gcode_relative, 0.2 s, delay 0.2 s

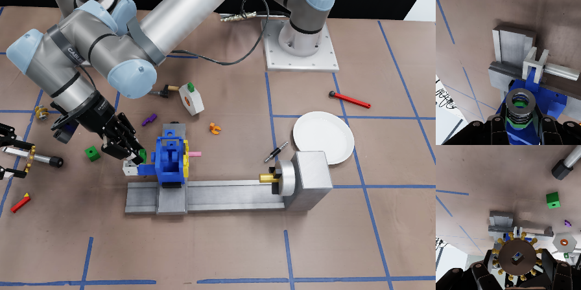R 562 -360 170, -2 82 -57, -99 -8 -8, 68. L 528 -130 136, 33 57 -75, -91 -2 -42, 34. Camera 869 17 792, -49 6 -87, 2 100 5

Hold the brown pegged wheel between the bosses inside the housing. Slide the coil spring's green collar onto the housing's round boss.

T1 G91 G1 X0.0 Y0.0 Z0.0 A0.0 B0.0 C0.0 S28.3
T2 G91 G1 X0.2 Y0.7 Z-0.1 A0.0 B0.0 C0.0 S0.0
